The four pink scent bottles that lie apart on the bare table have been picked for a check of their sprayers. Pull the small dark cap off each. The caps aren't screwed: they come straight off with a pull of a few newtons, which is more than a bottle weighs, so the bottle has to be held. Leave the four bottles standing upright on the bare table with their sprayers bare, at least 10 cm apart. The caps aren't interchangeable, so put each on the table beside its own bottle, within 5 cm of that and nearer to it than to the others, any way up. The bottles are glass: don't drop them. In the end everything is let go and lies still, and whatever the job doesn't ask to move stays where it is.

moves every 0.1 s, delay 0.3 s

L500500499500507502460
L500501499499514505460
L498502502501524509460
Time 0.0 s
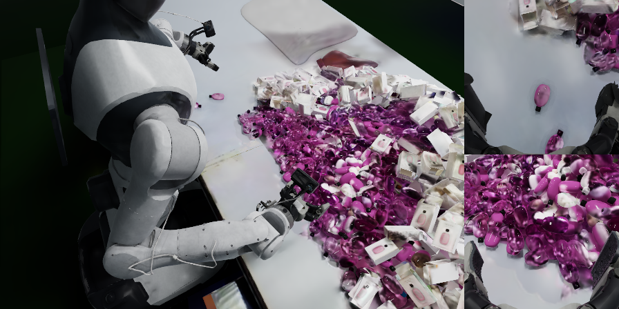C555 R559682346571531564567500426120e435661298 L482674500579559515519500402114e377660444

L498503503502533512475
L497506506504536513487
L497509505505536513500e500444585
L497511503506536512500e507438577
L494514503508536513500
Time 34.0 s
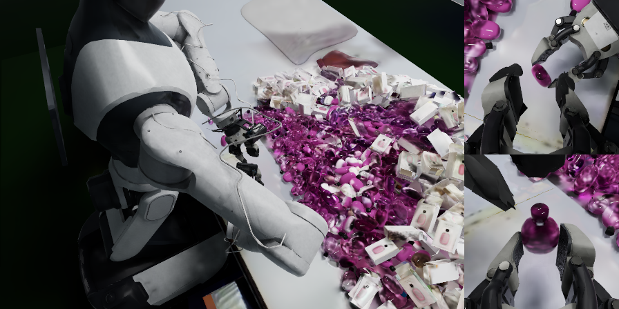C555 R515710383514525596599500486037e525623292 L515695382551571451430501429035e454633485

L500507497
L499503498499501500465
L498501499499501500465
L499501500500500500478
L499501501500500500486
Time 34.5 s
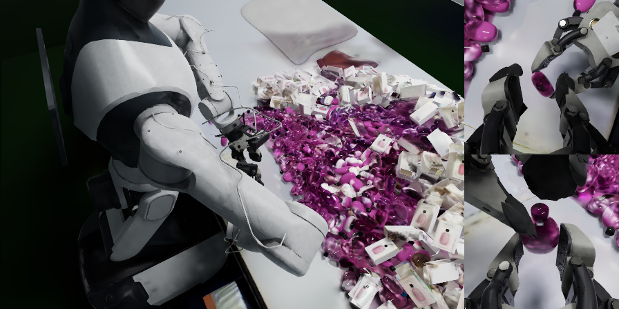C555 R515710383514525596599500486037e525623292 L516699380550571450430500429018e455635482

L499501501500500500486
L499501500500500500486
L499499500
L499497501
L500493501
L501489500
L501486500
L501484500
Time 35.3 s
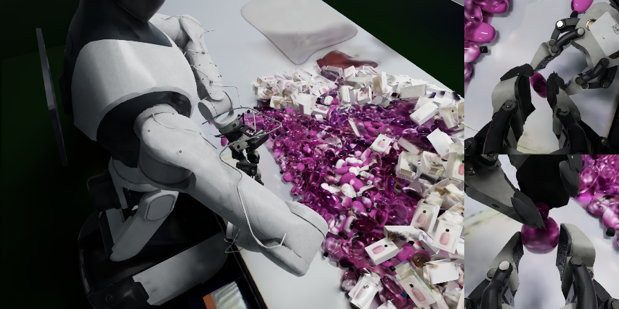C555 R514709383513524596599500486037e525623292 L516699380550571450429500429014e455634483

L497488511501500501490
L492493522e484496516
L485515538504498504490e474500520
L479535546506497508490
L481554539510496511490
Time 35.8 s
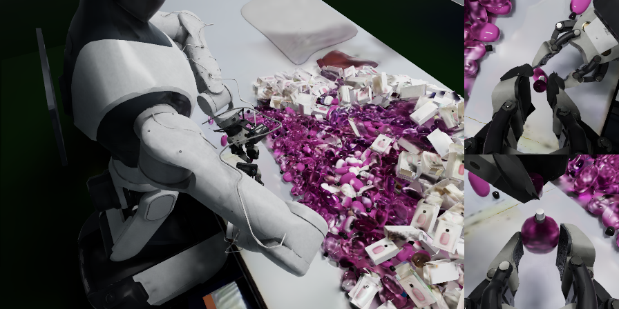C555 R515710383514525596599500486037e525623292 L515694385549572451430500429014e453632486

L486564529512496512490
L492551513509497510490e504520484
L497534504507497508490e505518483
L500520497503498504490
L501514497
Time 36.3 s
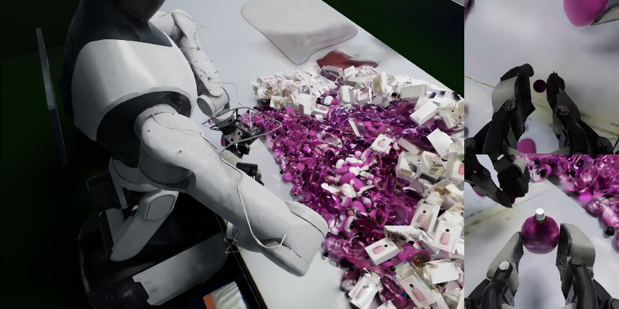C555 R515710383514525596599500486037e525623291 L507718402539586467434501425014e447635489

L501510499
L500508498
L500503497499501500521
L500500497500501500521
L500497498500500500518
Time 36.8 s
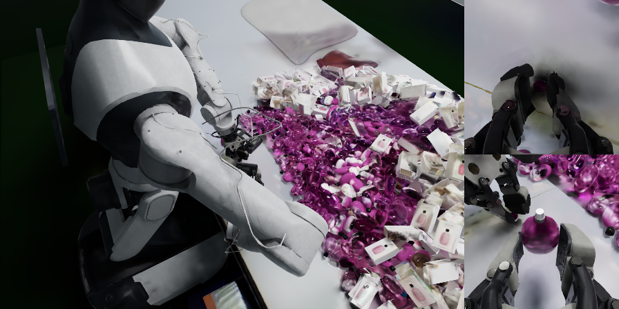C555 R515710383514525596599500486037e525623291 L507725402536589471436501423014e448639485

L501495498
L500486500
L499478502499501499500
R494501508 L497463506496502495500
R489501516 L494452509493502493500
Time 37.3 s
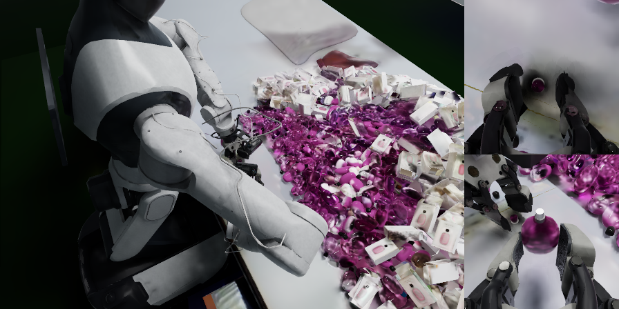C555 R515710383514525596599500486037e525624292 L506724402535589470435500424034e446638486

R479502528 L493447512489504489500e458483532
R475505533 L492447514487505486500e447483532
R476507529500499500490 L491464513489503489500
R481508521e498519512 L493477508492503492500
R490507511e496513505 L497489503496502496500
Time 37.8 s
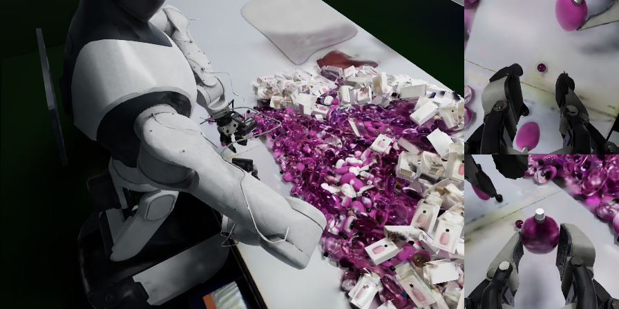C555 R509712392515525596599499485037e526628296 L503702407546578456431500427034e436631496

R496506505 L500495501
R499503503 L500497498
R499500502 L500498499
R499499502
hold
